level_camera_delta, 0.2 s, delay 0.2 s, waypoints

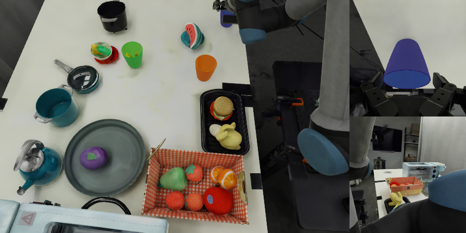R 233 672 842, 4 77 64, -100 0 6, 85. Camera 750, 1 89 46, 100 -1 0

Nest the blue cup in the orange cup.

R503503504499501501501
